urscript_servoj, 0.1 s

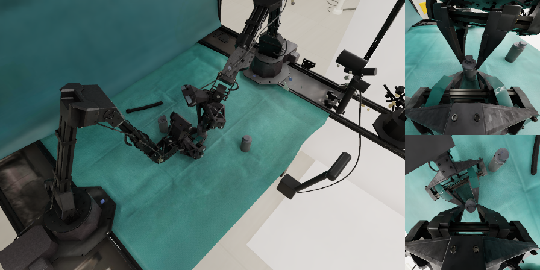R joints 12 16 16 -21 42 53, -42 -10 61, 18 34 -92, 89 -46 0, 34. L joints -7 27 46 -8 -53 2, -42 -3 24, -3 -94 -34, -100 3 0, 34. Camera -445 408 775, 42 -44 -80, -73 -69 0
servoj([0.2079, 0.2869, 0.2761, -0.3658, 0.7327, 0.9230]) # right
rq_move(138) # right
servoj([-0.1291, 0.4764, 0.7959, -0.1322, -0.9295, 0.0432]) # left
rq_move(139) # left

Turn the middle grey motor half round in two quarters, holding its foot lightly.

servoj([0.1733, 0.2655, 0.3113, -0.2791, 0.6551, 0.6670]) # right
rq_move(174) # right
servoj([-0.1344, 0.4830, 0.7973, -0.1308, -0.9336, 0.0412]) # left
rq_move(148) # left
